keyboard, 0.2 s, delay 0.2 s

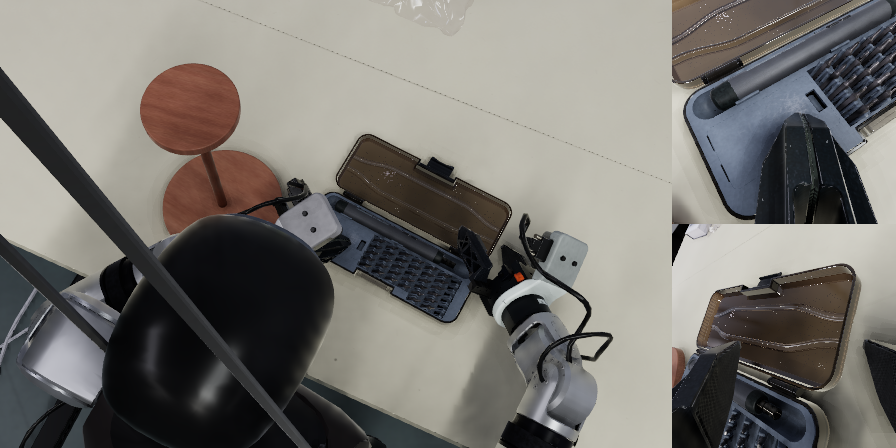R 173 907 321, -26 41 87, 76 65 -7, 69. L 7 913 323, 73 58 35, 44 -1 -90, 0. Camera 940, 0 93 36, 100 0 0

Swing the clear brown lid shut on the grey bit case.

R> a3 r2 w7 x1 L> a4 f7 s1
